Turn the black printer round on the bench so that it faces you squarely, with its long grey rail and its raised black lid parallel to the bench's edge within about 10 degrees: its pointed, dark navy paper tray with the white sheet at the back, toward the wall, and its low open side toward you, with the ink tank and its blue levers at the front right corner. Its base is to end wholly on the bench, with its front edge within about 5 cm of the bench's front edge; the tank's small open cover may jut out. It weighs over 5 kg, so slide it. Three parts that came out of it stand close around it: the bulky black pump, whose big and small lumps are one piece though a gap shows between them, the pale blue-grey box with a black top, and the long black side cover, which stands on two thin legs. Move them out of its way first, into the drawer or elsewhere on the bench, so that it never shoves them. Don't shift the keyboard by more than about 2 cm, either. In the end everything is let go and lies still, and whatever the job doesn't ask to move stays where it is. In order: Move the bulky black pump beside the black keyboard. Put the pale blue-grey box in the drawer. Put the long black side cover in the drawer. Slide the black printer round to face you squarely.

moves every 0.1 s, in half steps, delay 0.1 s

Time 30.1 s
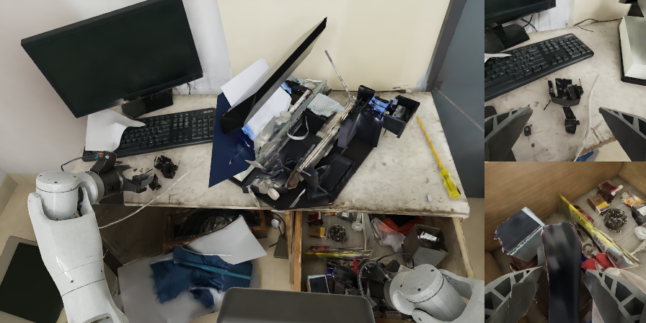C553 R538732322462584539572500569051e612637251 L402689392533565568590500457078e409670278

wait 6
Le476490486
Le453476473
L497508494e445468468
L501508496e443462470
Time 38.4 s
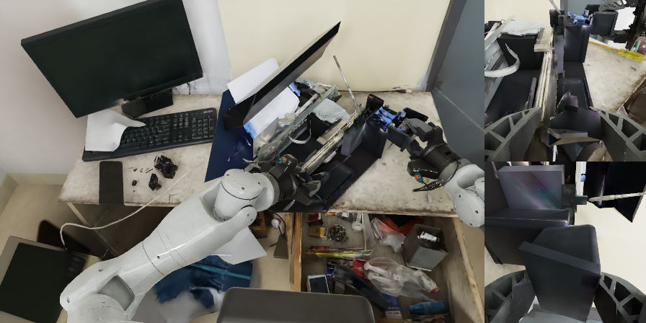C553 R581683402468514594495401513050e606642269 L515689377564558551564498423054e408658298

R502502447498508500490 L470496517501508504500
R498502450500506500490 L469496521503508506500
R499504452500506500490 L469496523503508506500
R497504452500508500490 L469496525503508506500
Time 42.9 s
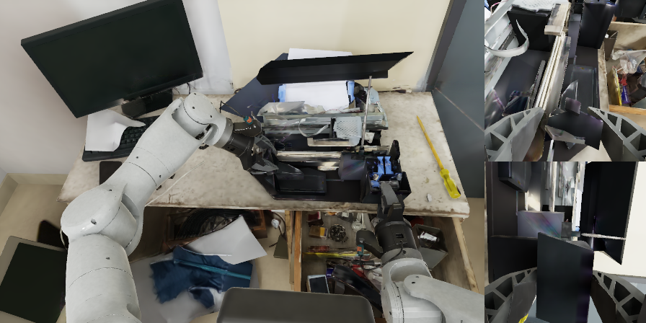C553 R555682359504513599499401513049e609643251 L495692393570572499502496400052e417632322

R495500497 L498492512
R498500498500500500519 L498494502502498500524
R502500500500500500519 L499496492500500500523
R504500485500498500524 L490486489498502500514
R506498473500498500511 L479476495
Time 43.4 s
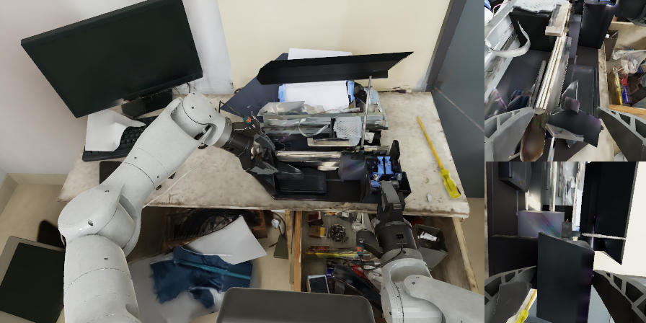C553 R556682358504512599499401512071e610641249 L494690392569572499502496400074e415631321

R514500457500490500507 L456454501
R522498448500480500500 L443438499
R534500444498474498500 L439434485502486498500
R538498444498470498500 L445438468502476498500
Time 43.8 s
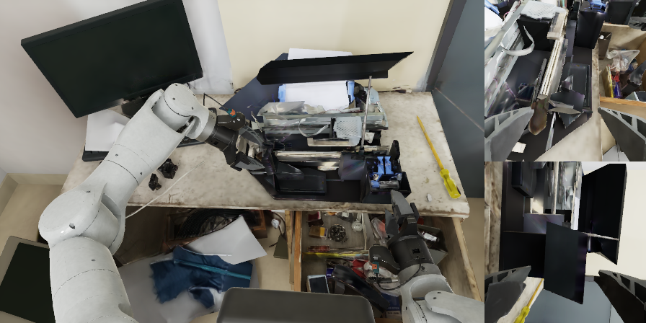C553 R559681348490512599498401512078e614629244 L483680391570572502507496400075e407628317

R537498452497472496500 L455456456500476500500
R536504458497476494500 L471466454500478500500
R528502469499482496500 L482478462502484500500
R523504478500488498500 L486484474502488500500
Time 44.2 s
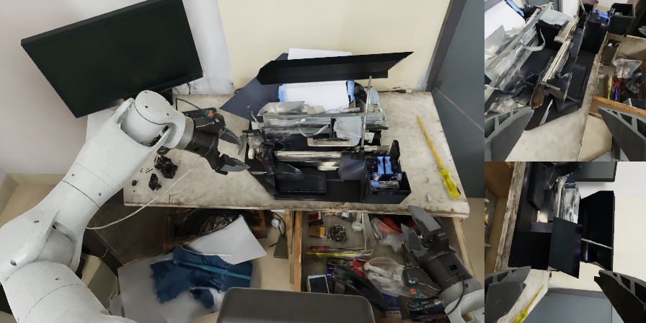C553 R565680340472512595495401511078e617613241 L475672384568572514524497403075e393626306

R511504490500494500500 L494494485
R508504497 L499498494
hold
hold
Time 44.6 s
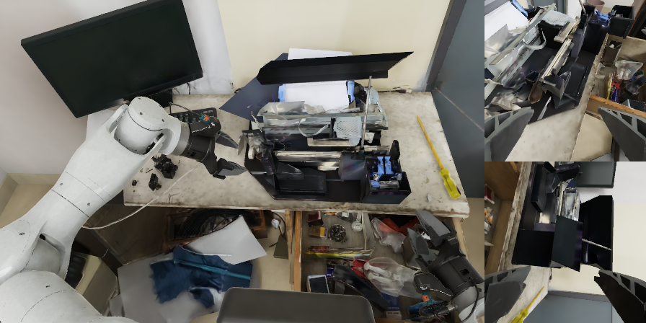C553 R566680338470512595495401511078e617610241 L474672382568572516526497404075e390626303

hold
hold
hold
hold
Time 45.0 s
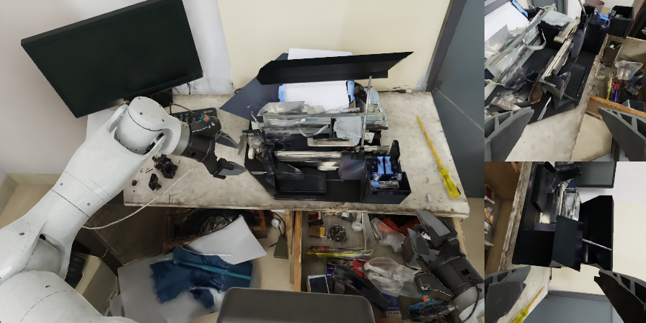C553 R566680338470512595495401511078e617610241 L474672382568572516526497404075e390626303

hold
hold
hold
hold
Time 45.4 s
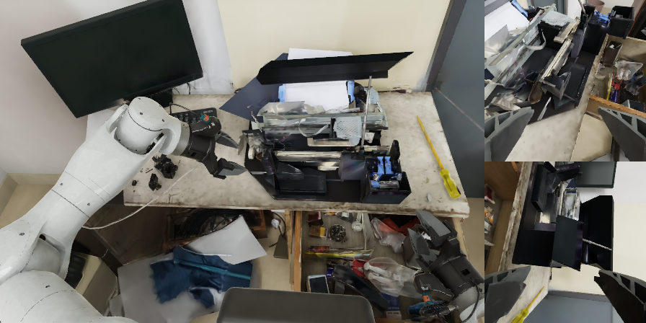C553 R566680338470512595495401511078e617610241 L474671382568572516526497404075e390626303

hold
hold
hold
hold
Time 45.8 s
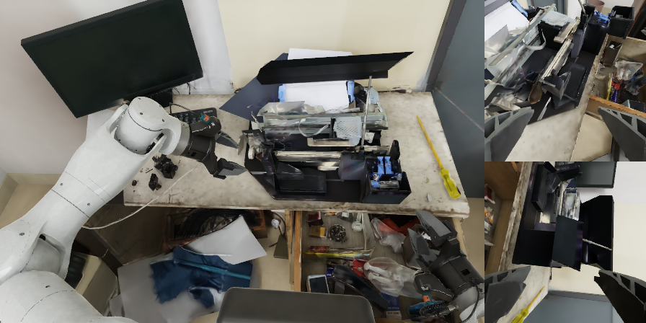C553 R566680338470512595495401511078e617610241 L474671382568572516526497404075e390626303

done
